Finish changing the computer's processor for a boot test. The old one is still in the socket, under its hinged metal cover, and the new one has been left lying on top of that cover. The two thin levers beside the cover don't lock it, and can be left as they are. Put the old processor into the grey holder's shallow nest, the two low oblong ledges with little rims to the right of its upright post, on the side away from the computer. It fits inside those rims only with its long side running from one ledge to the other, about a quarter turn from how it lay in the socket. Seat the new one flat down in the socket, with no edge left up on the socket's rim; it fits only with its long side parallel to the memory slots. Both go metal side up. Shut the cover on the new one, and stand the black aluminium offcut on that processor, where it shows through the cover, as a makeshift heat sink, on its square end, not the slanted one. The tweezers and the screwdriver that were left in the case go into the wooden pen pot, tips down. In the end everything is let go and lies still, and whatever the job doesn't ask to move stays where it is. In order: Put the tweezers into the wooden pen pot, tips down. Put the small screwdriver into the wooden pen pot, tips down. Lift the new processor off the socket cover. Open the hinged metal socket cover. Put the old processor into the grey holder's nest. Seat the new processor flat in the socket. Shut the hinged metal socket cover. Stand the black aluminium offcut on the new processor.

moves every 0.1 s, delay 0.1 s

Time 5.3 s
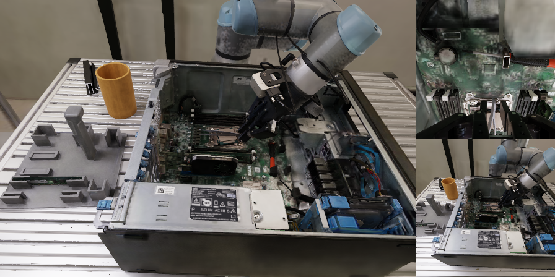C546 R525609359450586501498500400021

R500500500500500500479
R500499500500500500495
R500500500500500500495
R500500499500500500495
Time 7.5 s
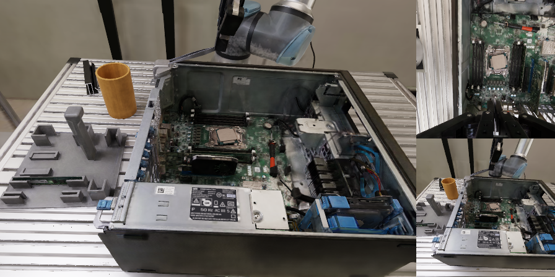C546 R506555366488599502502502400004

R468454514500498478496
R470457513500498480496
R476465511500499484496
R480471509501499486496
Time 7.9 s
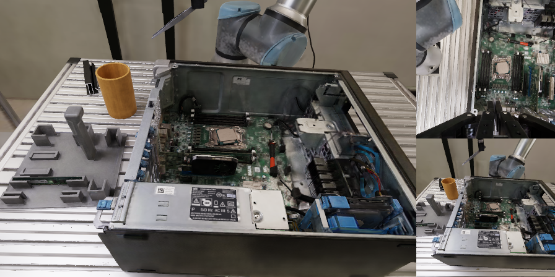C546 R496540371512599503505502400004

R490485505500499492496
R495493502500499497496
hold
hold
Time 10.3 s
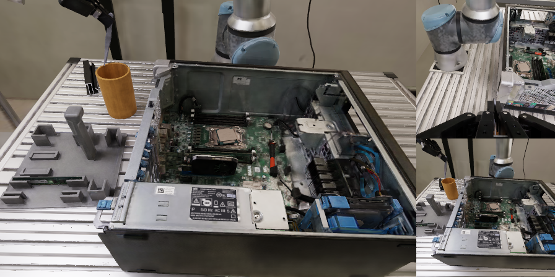C546 R448558390567574507511500401004

R499516500
R499516500
R499516500
R499516500
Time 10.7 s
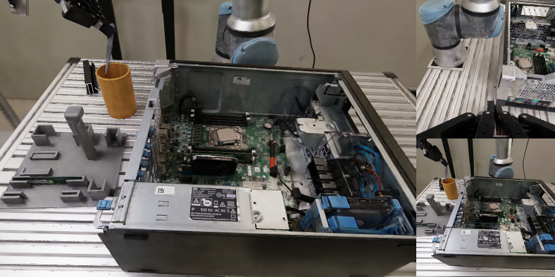C546 R448564390567574507511500401004

R499516500
R499516500
R499516500
R499516500
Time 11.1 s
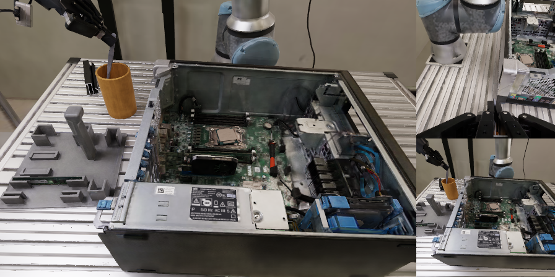C546 R448569389567574507511500401004

R499516500
R500515500
R500516500
R499516500
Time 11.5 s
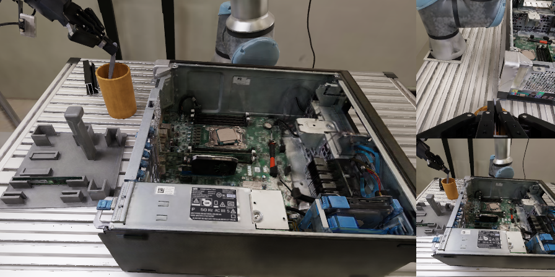C546 R447574389567574507511500401004

R499516500
R499516500
R500516500
R499516500
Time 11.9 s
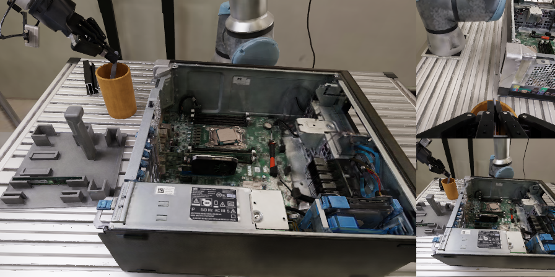C546 R447580389567574507511500401004

R500514500
R500514500
R500511500
R500509500
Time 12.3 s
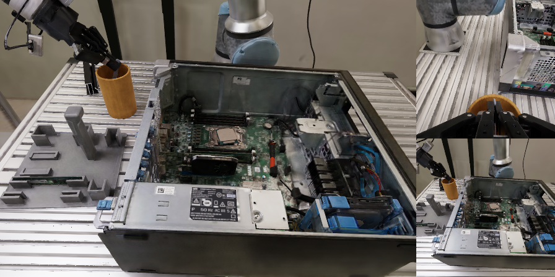C546 R447584389567574507511500401004

R500506500
R501505501
R501503501500500500516
R501501500500500500516
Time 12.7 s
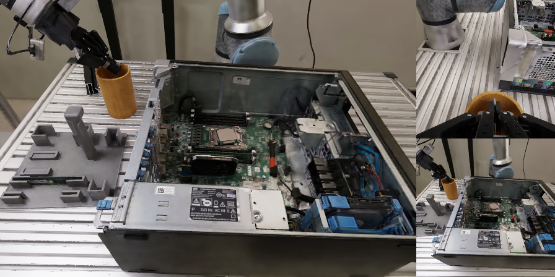C546 R447586389567574507511500401004

R500500500500500500516
R500500500500500500505
R498488500
R497477500
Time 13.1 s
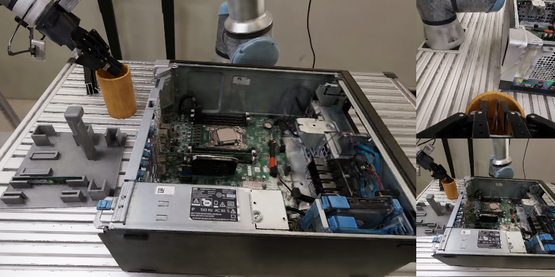C546 R447586389567574507511500401020

R498460498499498501500
R501452496498497501500
R514448490496491504500
R525451484494487506500
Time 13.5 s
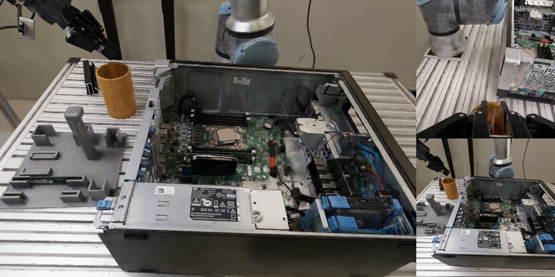C546 R446575389567574508513499401020

R538459479492483508500
R541465479492482508500
R543469478491481508500
R543469478491481508500
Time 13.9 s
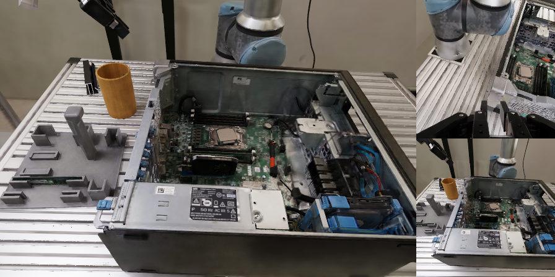C546 R457559383558580512531492405020

R543469478491481508500
R543469478492482508500
R542470478492481508500
R542469478491482508500
